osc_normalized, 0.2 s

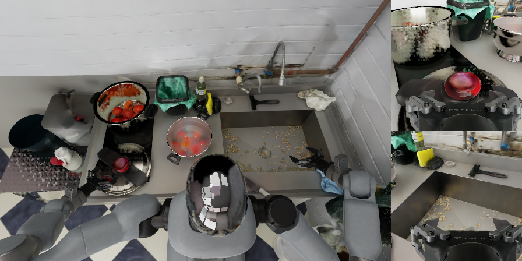R 299 -450 168, 73 34 -60, 40 -92 -4, 102. L 258 465 107, 75 -44 -50, -50 -86 0, 101. Camera -119 42 1150, 49 0 -87, -3 -100 -1

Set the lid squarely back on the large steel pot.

[0.000, 0.000, 0.000, 0.000, 0.000, 0.000, -1.00, 0.037, -0.014, -0.032, 0.005, 0.000, 0.004, -1.00]
